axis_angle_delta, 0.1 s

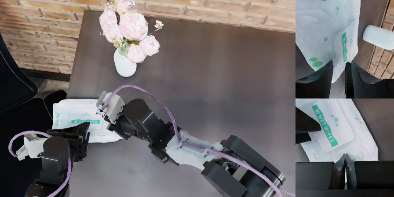R 323 43 50, 54 68 -50, 79 -61 1, 0. L 305 116 61, 78 -18 -60, 56 -20 80, 30. Camera 49 -11 1056, 30 -6 -95, -20 -98 0

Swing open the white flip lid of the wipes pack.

right position: -0.5 -0.1 -0.7; rotation: -0.23 0.74 0.63 1.6
left position: 0.3 0.0 0.8; rotation: 0.18 -0.49 0.86 0.7; gripper: 3.0
